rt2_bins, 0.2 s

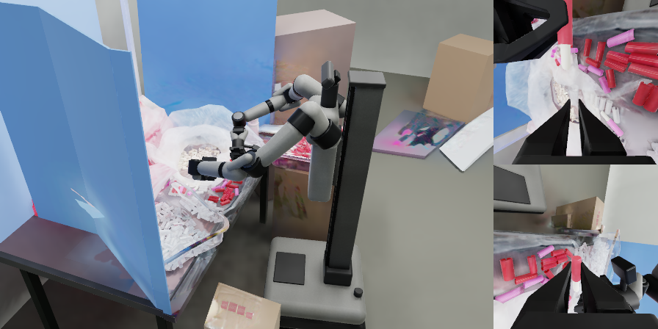R 346 -61 127, -12 77 -63, 5 64 77, 14. L 454 -48 119, -11 -77 -63, 1 64 -77, 13. Camera 78 1514 1246, 12 -82 -56, -99 -14 0

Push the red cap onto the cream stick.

0 127 130 129 130 125 134 255 127 126 127 127 131 125 255
